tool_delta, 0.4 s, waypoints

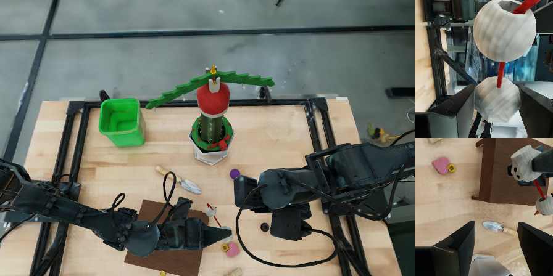R 109 580 84, -50 86 -13, -87 -49 9, 37. L 48 601 28, 100 6 5, 6 -100 -1, 34. Camera 843, 1 91 41, 100 -1 0

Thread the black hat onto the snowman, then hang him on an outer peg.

R470417540520545523501 L500502500522501541488
